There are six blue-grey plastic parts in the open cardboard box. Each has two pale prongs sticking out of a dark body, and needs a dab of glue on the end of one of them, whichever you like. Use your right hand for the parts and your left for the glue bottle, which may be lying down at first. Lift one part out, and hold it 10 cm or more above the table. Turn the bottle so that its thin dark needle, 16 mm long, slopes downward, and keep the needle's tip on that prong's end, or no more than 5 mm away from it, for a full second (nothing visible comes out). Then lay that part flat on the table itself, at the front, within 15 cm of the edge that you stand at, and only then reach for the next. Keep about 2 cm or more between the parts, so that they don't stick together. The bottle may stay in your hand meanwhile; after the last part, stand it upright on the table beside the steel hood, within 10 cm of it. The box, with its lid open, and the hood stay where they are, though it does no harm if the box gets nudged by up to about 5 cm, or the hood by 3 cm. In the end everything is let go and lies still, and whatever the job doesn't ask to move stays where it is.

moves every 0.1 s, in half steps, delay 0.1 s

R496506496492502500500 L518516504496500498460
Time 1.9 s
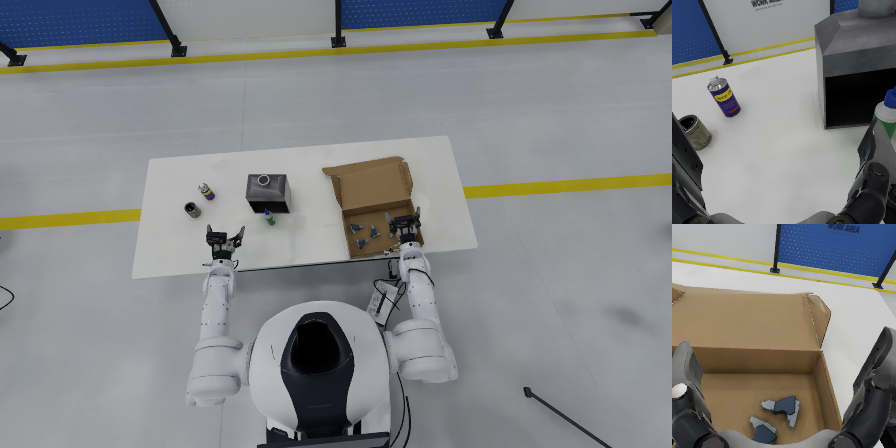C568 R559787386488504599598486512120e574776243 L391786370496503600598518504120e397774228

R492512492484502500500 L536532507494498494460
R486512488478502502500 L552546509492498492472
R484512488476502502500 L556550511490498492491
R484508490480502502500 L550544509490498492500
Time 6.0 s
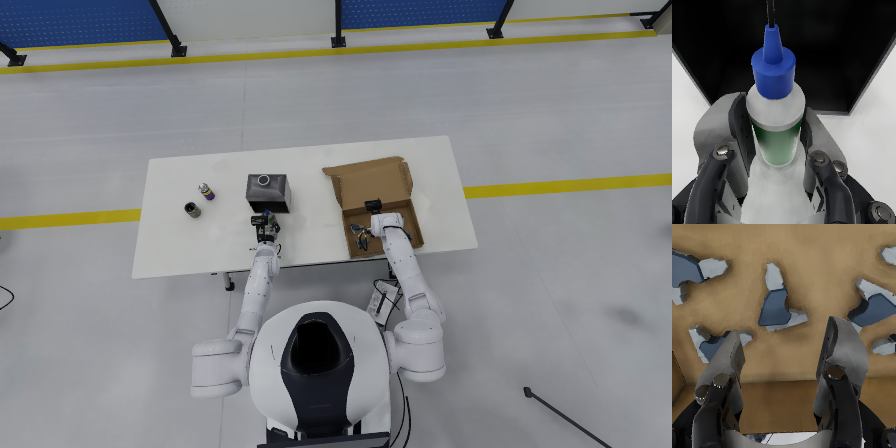C568 R538823373496596526599500513059e568773283 L424818391493526596600500507036e419780254

L498502498500500500487
L500482498
L502462498
Re522488508 L522444492502508500490
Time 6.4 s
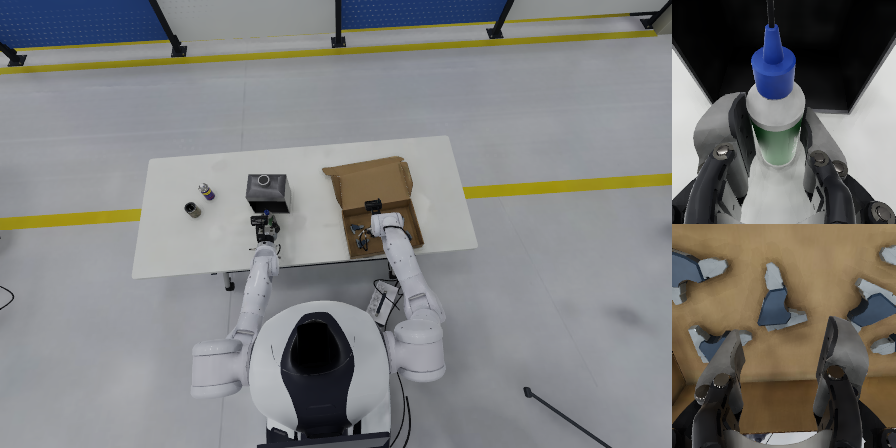C568 R538822372496596526599500514059e568772284 L424817391493527596600500507036e419781253

Re528484509 L542440481504518502490
R504500502 L536462483504514502490
R496500500 L538468481504516504490
L548468477502520504490
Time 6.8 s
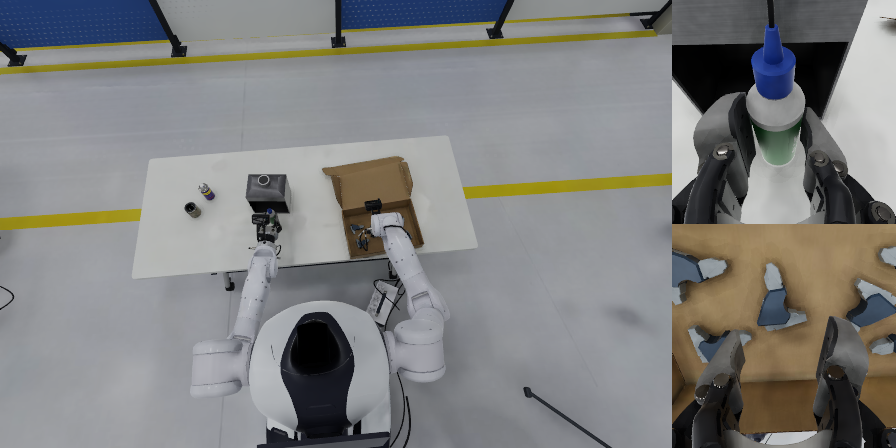C568 R538822373496596526599500514059e571771285 L430808388501525597600501498036e416781249

Re532480511 L546466477502518504490
Re538476513 L530478485502512502490
R506500502 L524482488502510502490
L526484487502510502490
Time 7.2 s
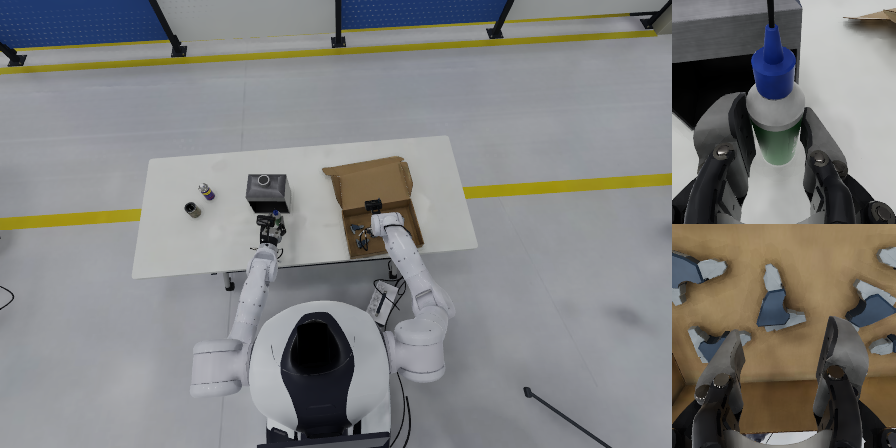C568 R539822373497596527599500514059e574768286 L437803384511525596599503488036e414781245

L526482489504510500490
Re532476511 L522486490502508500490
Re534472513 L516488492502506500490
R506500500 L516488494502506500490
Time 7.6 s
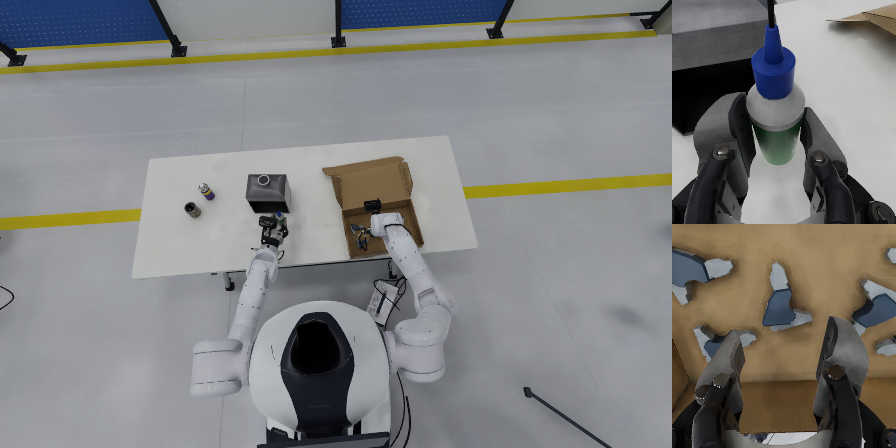C568 R538822373496596526599501514059e576767287 L440801382516524596598504482036e412780244

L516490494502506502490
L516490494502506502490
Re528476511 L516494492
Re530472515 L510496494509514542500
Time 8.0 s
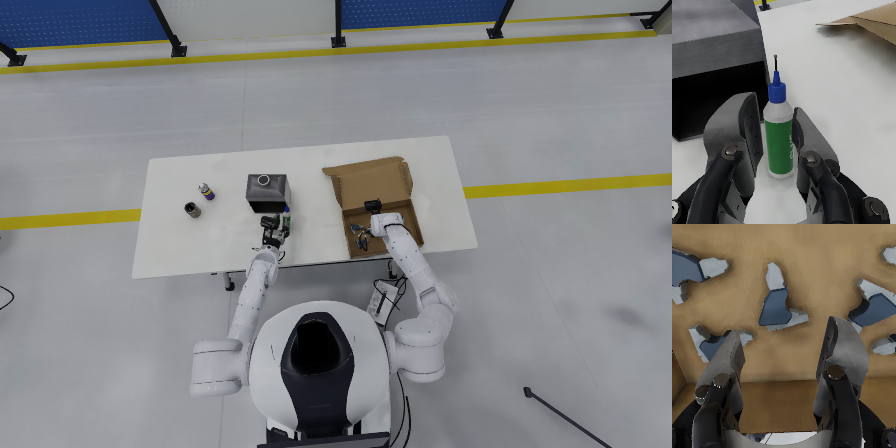C568 R538823372496596526599501514059e578765288 L443799381520522595598505479023e411780243

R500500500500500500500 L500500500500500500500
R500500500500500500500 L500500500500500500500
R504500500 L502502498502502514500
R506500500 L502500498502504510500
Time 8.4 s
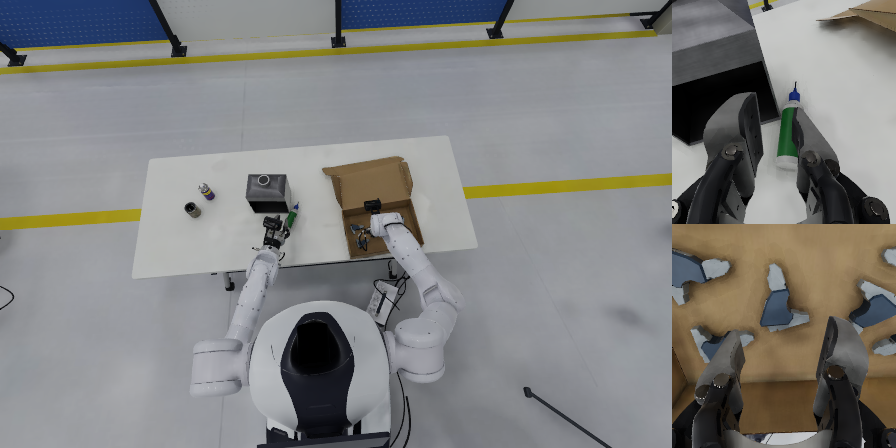C568 R538822373496596527599500514059e580763289 L443799380520523595596515477023e410780243

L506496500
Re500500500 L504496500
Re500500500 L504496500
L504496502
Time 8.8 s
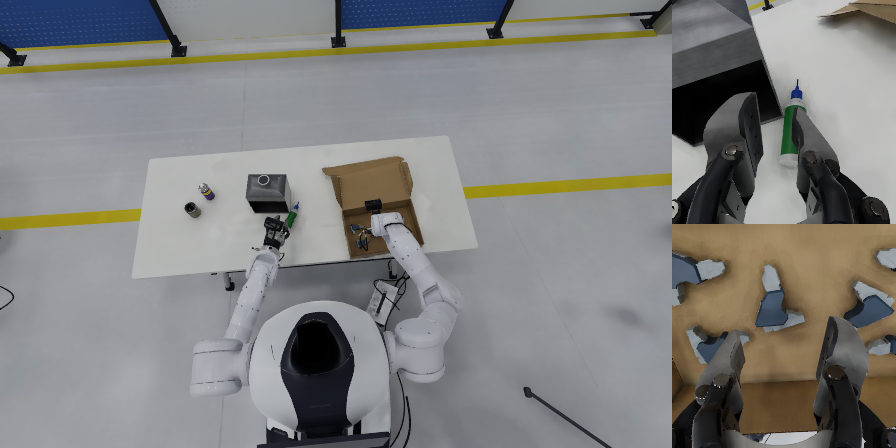C568 R539822373497596527599499514059e580763289 L443799380520523595595518476023e408780243

L502498502
hold
hold
hold
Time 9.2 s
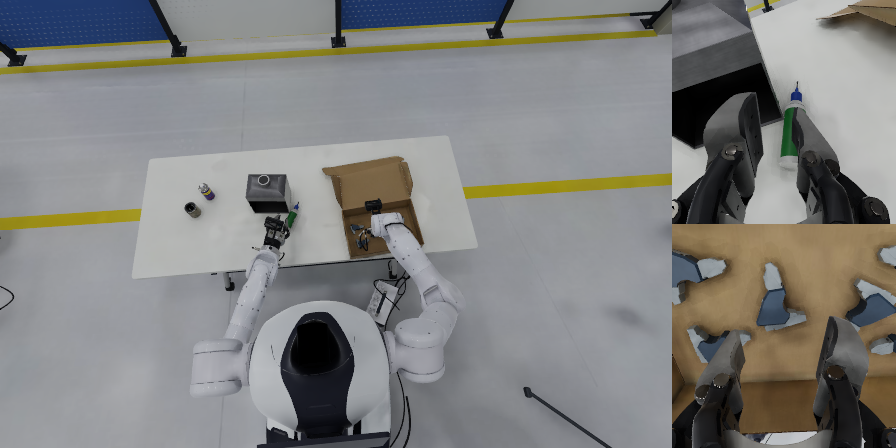C568 R539822373497596526599500514059e581763289 L443799380520522595595518475023e408780244

L502510504492498502532
L502516510484498506532
L506518518476498510521
L506522522472498515505
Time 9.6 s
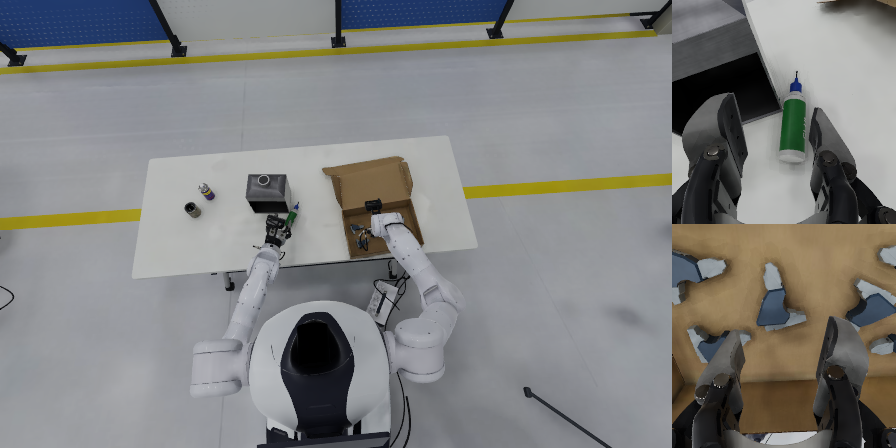C568 R539822373497596526599500514059e581763289 L443801381519529594595518475050e409780245

L510520524472500515500
L508524524470500515500
L506510516484498508500
L506508516486498508500
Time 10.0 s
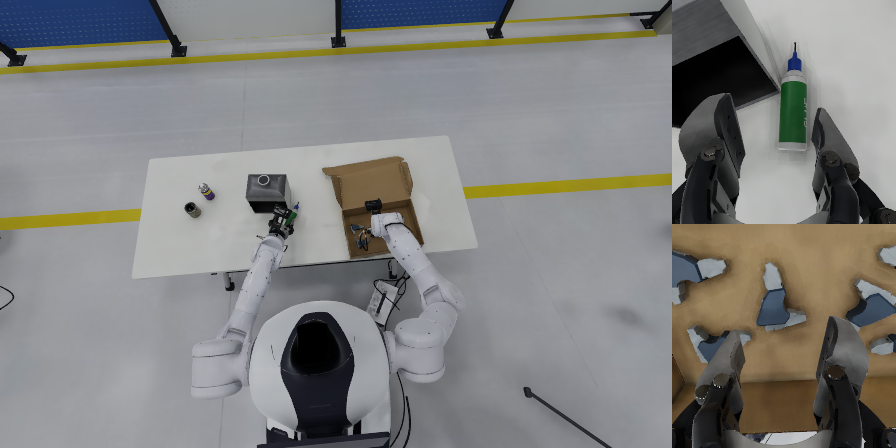C568 R539822373497596526599500514059e581763289 L445807385513552585593523471054e411779257

L504520512480500510500
L506512516482500508500
L502506510490498504500
L504506508492500504500
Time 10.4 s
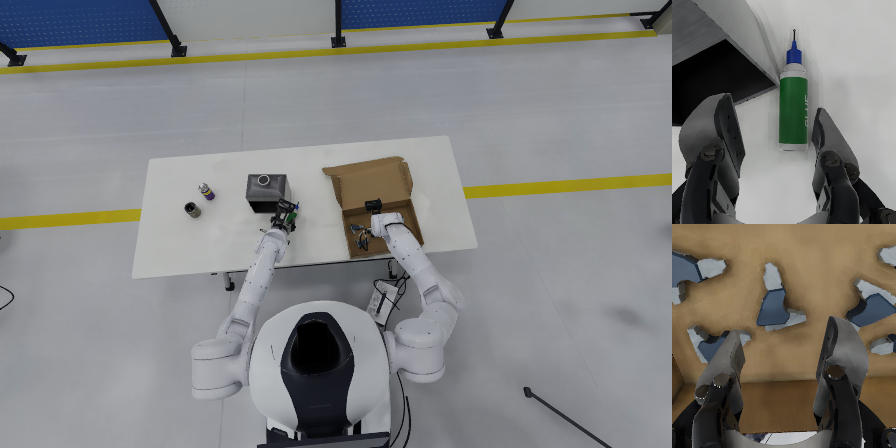C568 R539822373497596526599500514059e581763289 L445810387509562578592525469054e413778264

L502510508490500506500
L504510510488500506500
L504510510488498506500
L504510510488498504500
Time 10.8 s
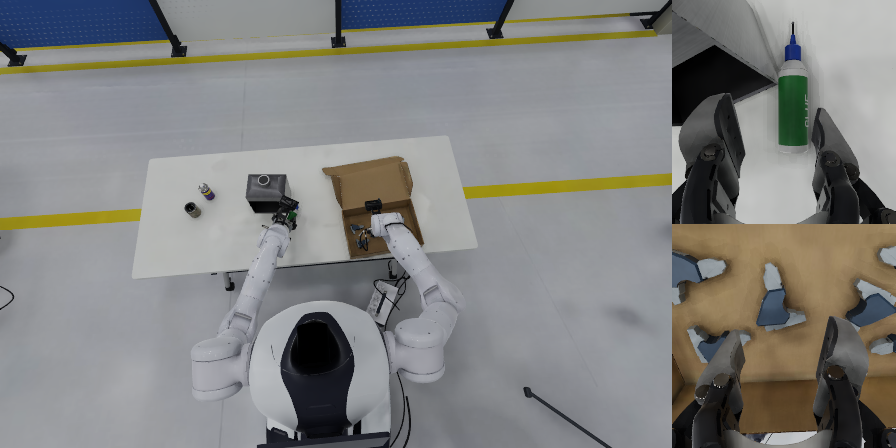C568 R539822373497596526599500514059e581763289 L446813389506568573591527467054e415776268

L504504506492500502500
hold
hold
hold
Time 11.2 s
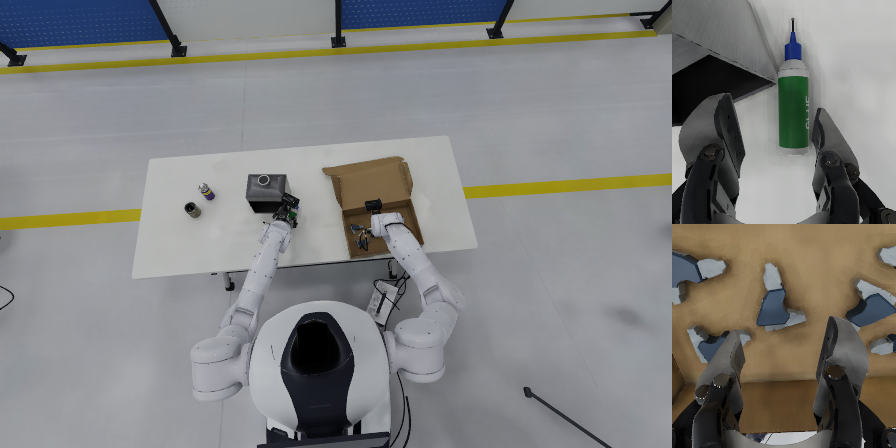C568 R539822373497596526599500514059e581763289 L446813390504571570590527467054e416775272

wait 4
L500522502
L498542502
L496558500
L496564498
L498556496
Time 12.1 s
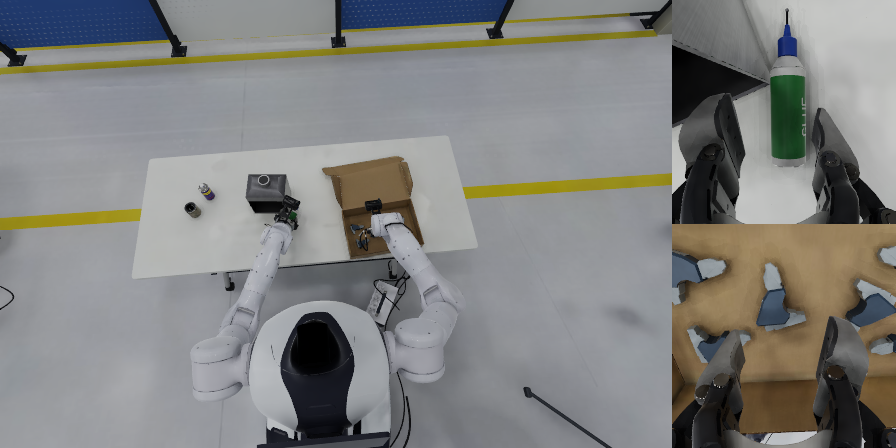C568 R539822373497596526599500514059e581763289 L446821391505571570590527466054e417775272

L498546496
L500530498
L498520498
L498508500502500500468
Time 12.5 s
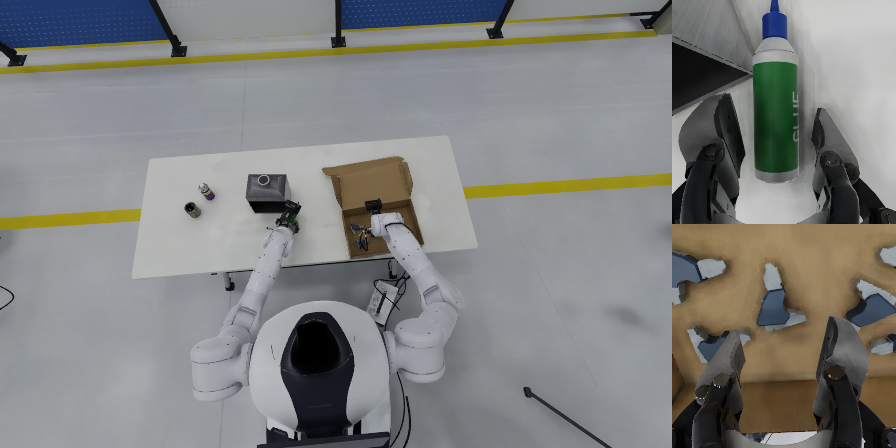C568 R539822373497596526599500514059e581763289 L446830390505572570590527466054e418775271

L498504500502500500468
L498502500500500502478
L498502498500500502487
L498502498500500500487
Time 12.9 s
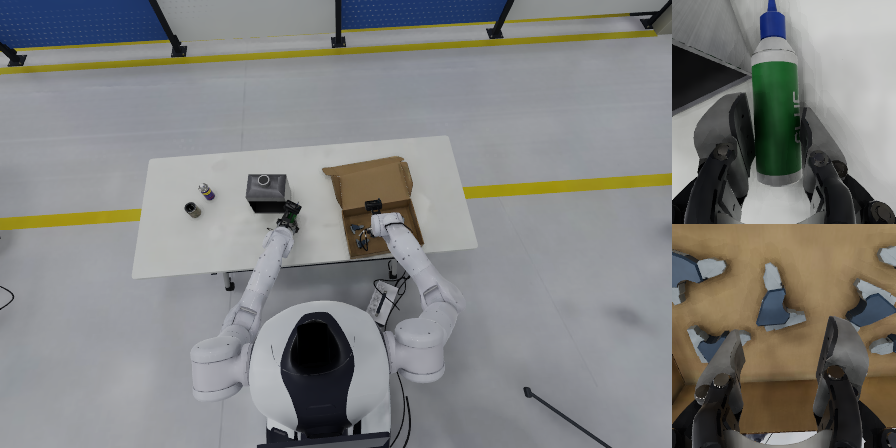C568 R539822373497596526599500514059e581763289 L446830390505571570590527466036e418776271

L498502498500500500487
L496494498
L496484498
L490478480500510500490
L483476464502522500490
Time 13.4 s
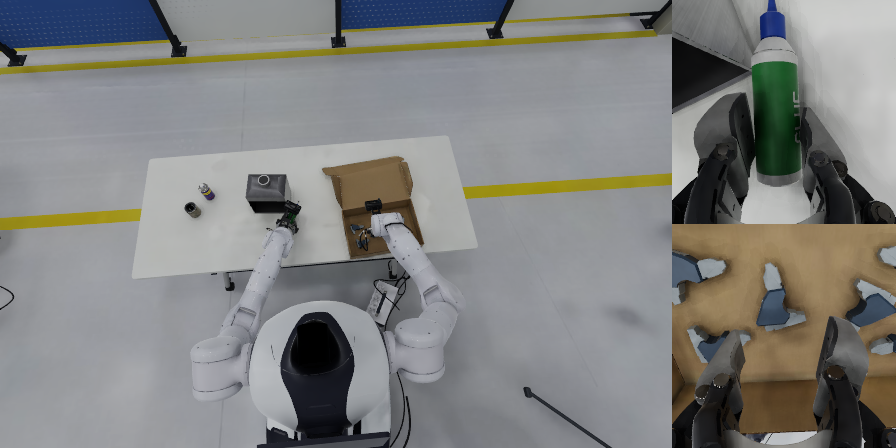C568 R539822373497596526599500514059e581763289 L446829390505572570590527466036e418776271

L469488447500530500490
L467492441502534500490
L475494463502520500490
L477496460502520500490
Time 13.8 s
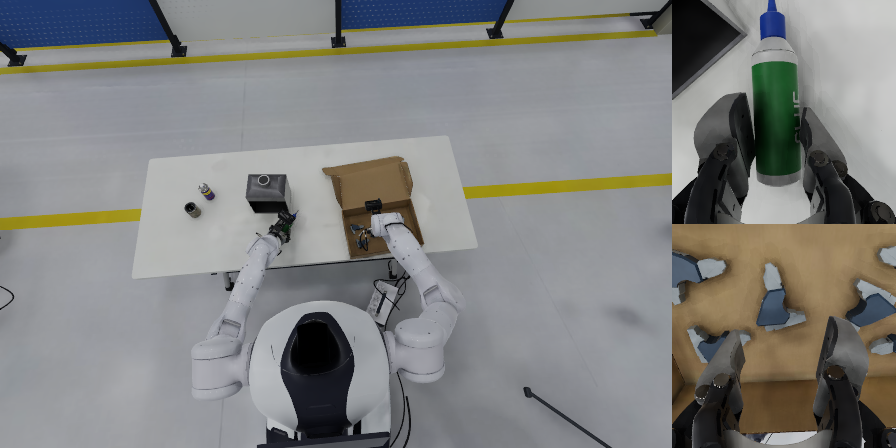C568 R539822373497596526599500514059e581763289 L441827379520572567580527447036e405776261

L481492452502528498490
L473498463500520502490
L481494470502518500490
L487494470502520498490
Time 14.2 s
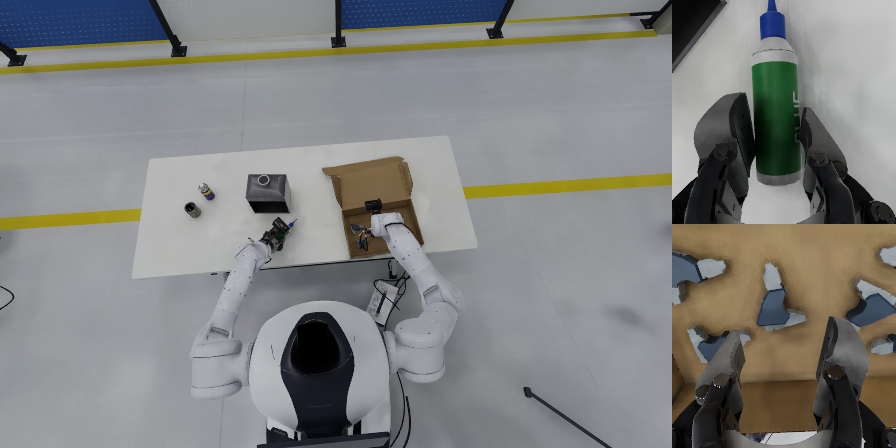C568 R539822373497596526599500514059e581763289 L437827371529572563572527436036e397775256

L481500472500516500490
L488496480500514500490
L492496486502510500490
L494500492
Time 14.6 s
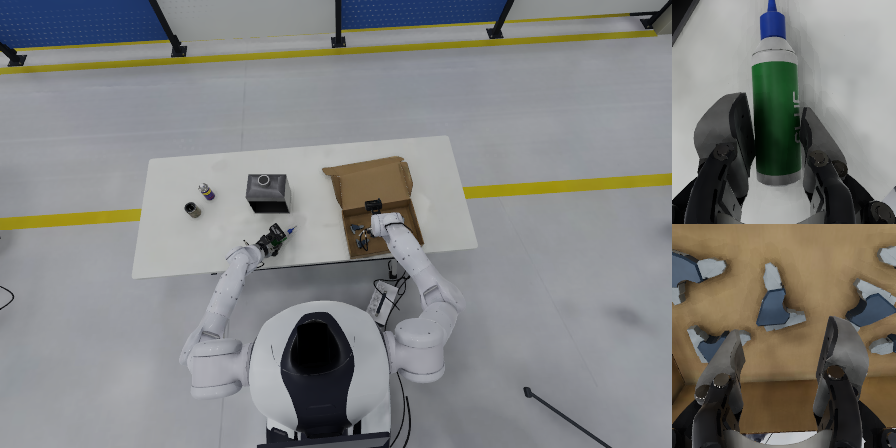C568 R539822373497596526599500514059e581763289 L434827365538572558562527427036e390772252

L498508494
L498510498
L498510498
L500510500
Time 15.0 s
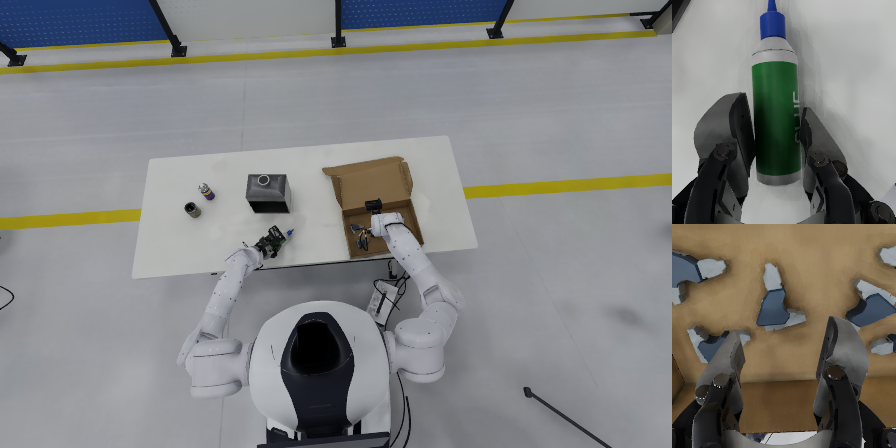C568 R539822373497596526599500514059e581763289 L434829363539571559562527426036e389771251

L500510500
L500504502
L500504500
L500504498
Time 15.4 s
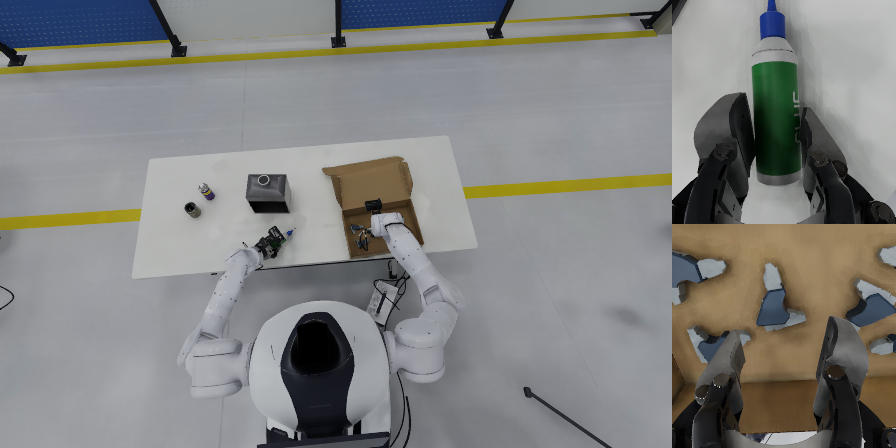C568 R539822373497596526599500514059e581763289 L434830364539571559562527426036e389771251

L500504498
L500504498
L500504498
L500504498
L500504498
L500504498498502500514
L500504498498502500512
L500502500500500500508
L502496502
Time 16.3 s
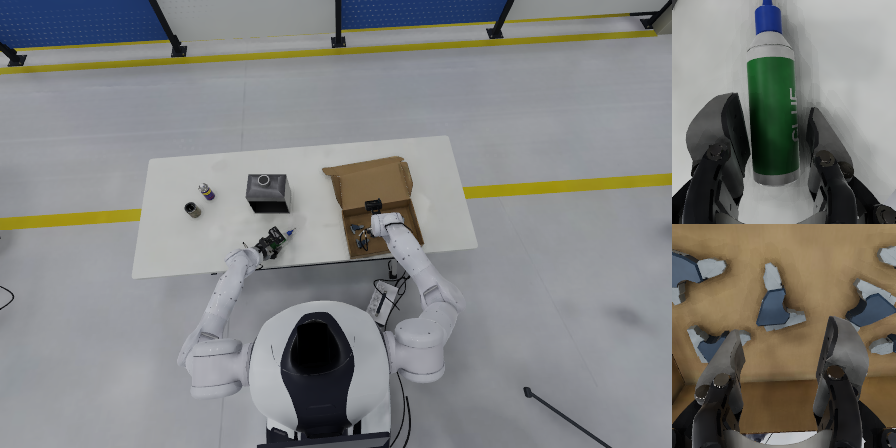C568 R539822373497596526599500514059e581763289 L433831363539572558561527426045e389771252

L502496500
hold
L502498502488498508500
L502498504476494516500
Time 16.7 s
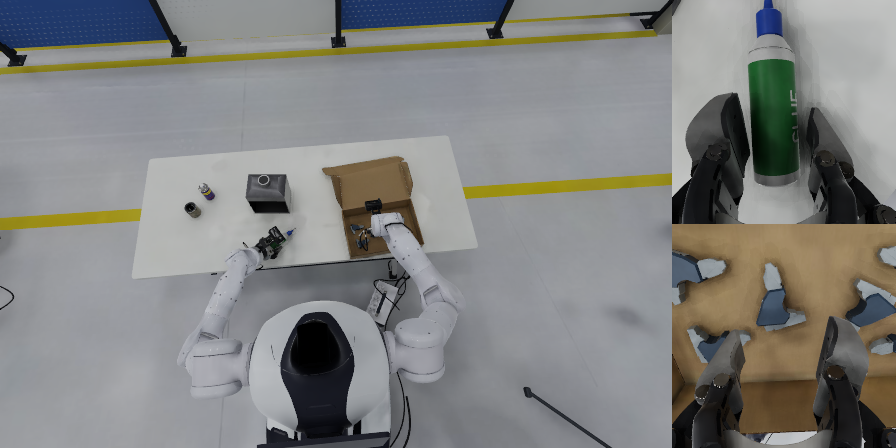C568 R539822373497596526599500514059e581763289 L433831363538573557561526426046e390772253

L510492510476492518500
L510494510476494516500
L508498508476494516500
L506498510476494518500
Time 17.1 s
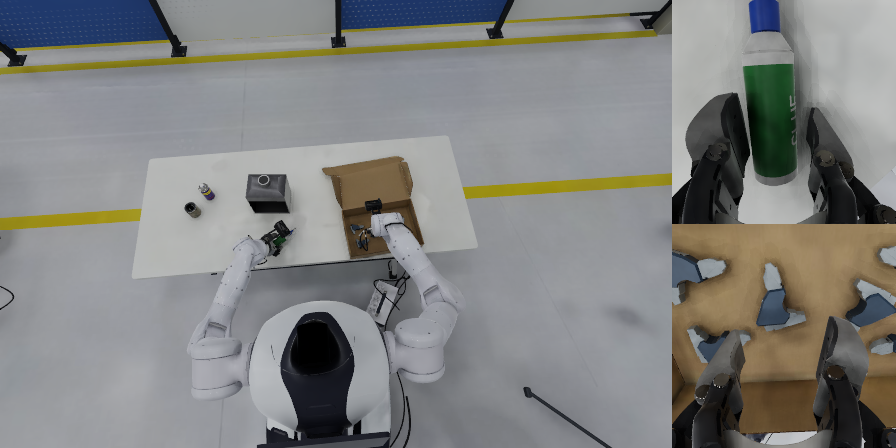C568 R539822373497596526599500514059e581763289 L434831363526585545562521424046e395773260

L508500508474494519500
L508500508474496519500
L506500506474496519500
L506500506472496519500
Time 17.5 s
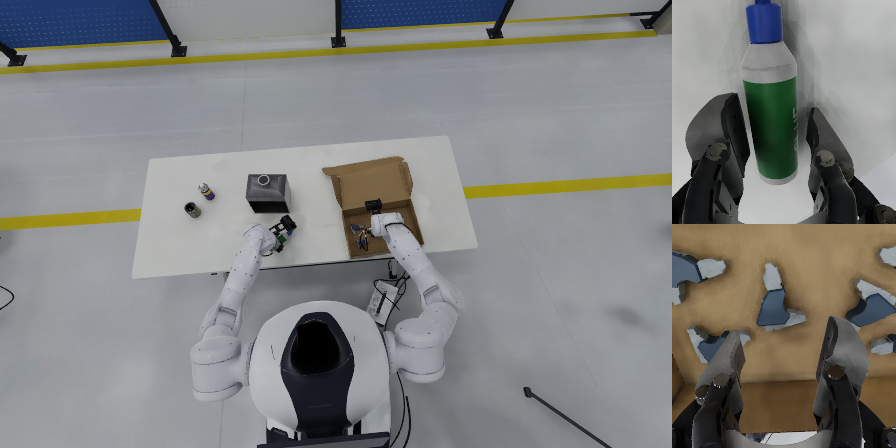C568 R539822373497596526599500514059e581763289 L434832364510596526562515423046e403771274

L506498508472496519500e530464573
L506498508474496519500e510446582
L500500508474498521500
L496502506472500523500
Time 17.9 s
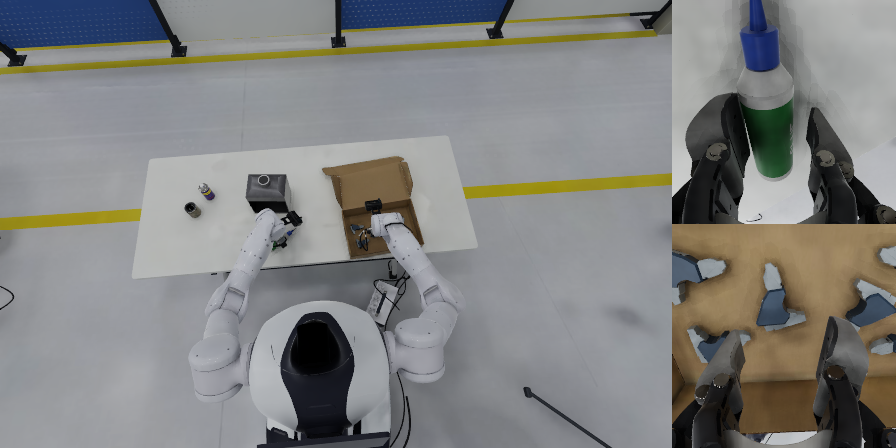C568 R539822373497596526599500514059e581763289 L436832364497600507563507423046e409763288

L492502506472500525500
L494502508474500525500
L492500506486500516476
L494498500496498506476
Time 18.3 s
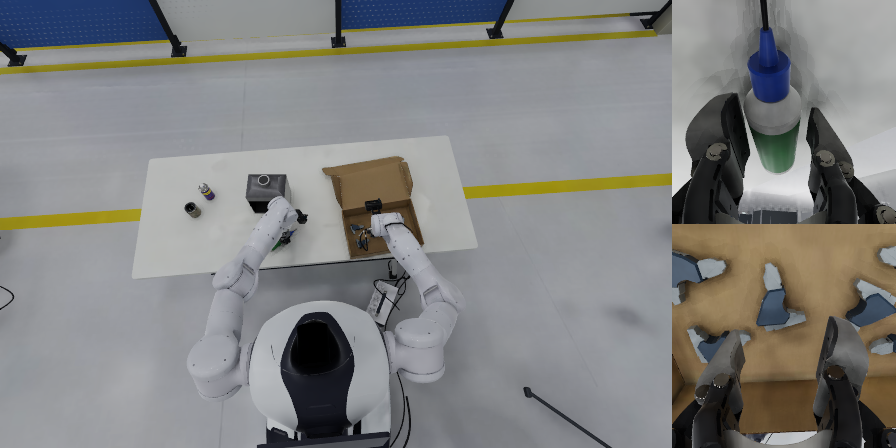C568 R539822373497596526599500514059e581763289 L436833365483598489562502422042e418750303

L494500500498498502485
L496500500498500500487
L498500500500500500487
L498500500500500500487
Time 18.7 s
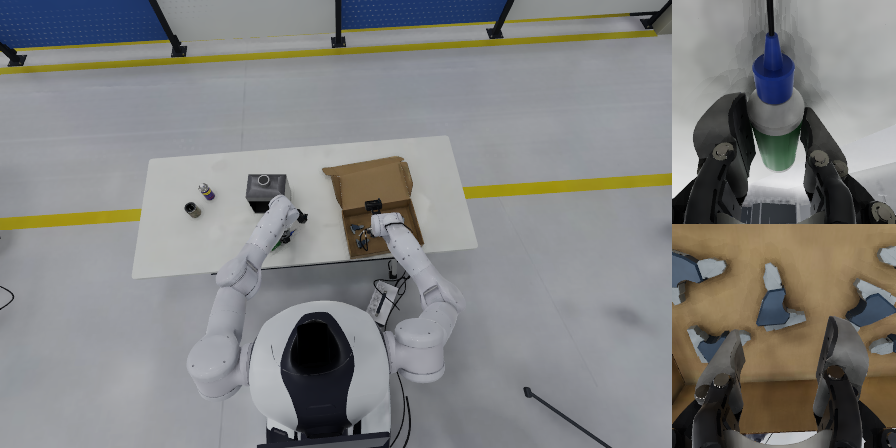C568 R539822373497596526599500514059e581763289 L436833365482597487563502422037e420747305

L502472498
L504444496
L502428508512508494490
L516432510518514482490
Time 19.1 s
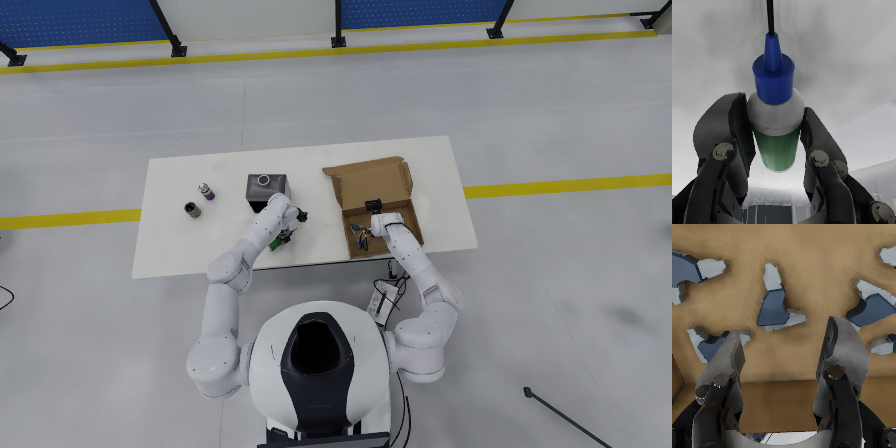C568 R539822373497596526599500514059e581763289 L437826364484598488563500423037e412742306

L532436503519516474490e412466486
L540436505521516470490e420458486
L532432505523516474490
L534432503523514474490
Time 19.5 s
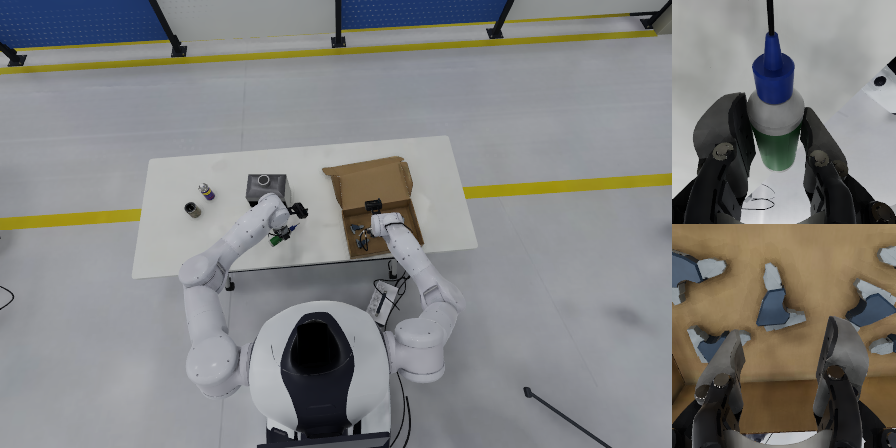C568 R539822373497596526599500514059e581763289 L443814365502600502556501417037e395736303

L540434503523514472490
L536438503523514474490e447476473
L520464500522552492490e466474487
L506486500524588510490
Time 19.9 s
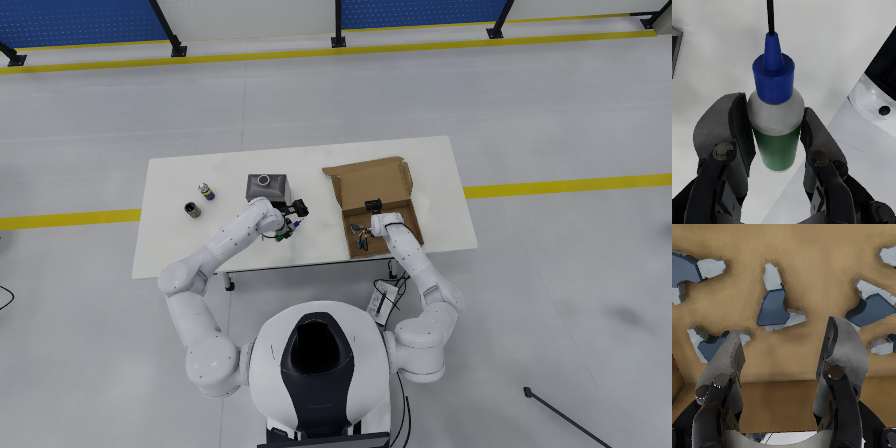C568 R539822373497596526599500514059e581763289 L449802366521596517542507410037e384732298

L500498500524596518490
L496498500522596518490
L500496500522598518490
L498498500522596518490
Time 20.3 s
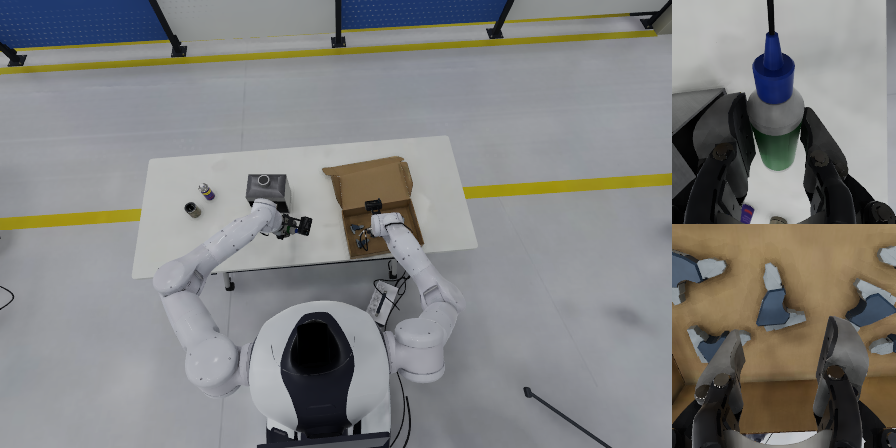C568 R539822373497596526599500514059e581763289 L450801366523596518473524407037e383728299

L490498500524606522490e509388526
L486500494527618527490e518390524
L488496494524592518490e506414510
L486492492520562508490e494440496
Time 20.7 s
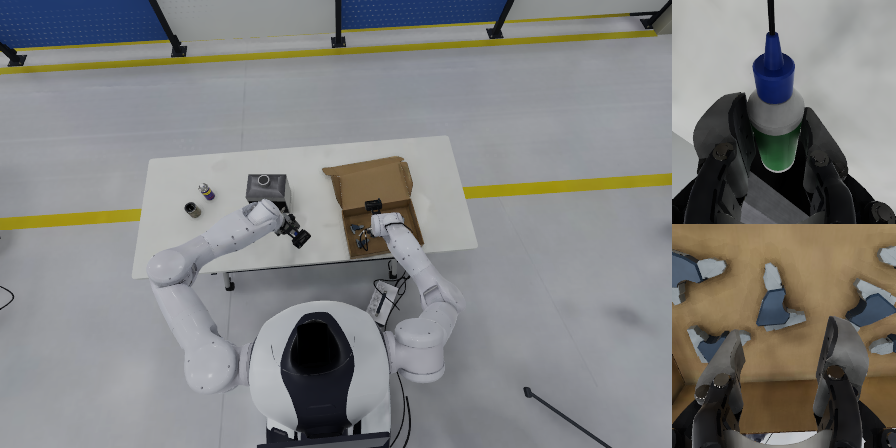C568 R539822373497596526599500514059e581763289 L452800368527594521428534440037e383714302

L490488502520526494490
L504482510524512482490
L510480512524512478490
L512480510524512478490
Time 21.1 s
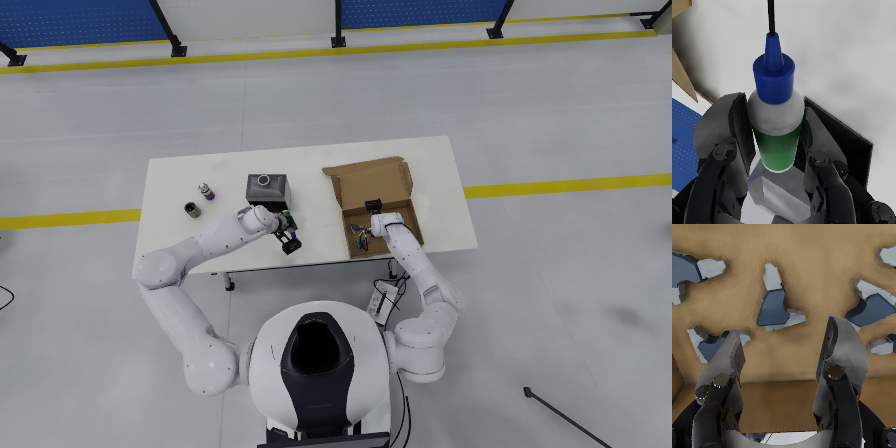C568 R539822373497596526599500514059e581763289 L452797369538587530419548465037e379709299

L512478512524510480490
L514476514526508479490
L508484508516504488490
hold
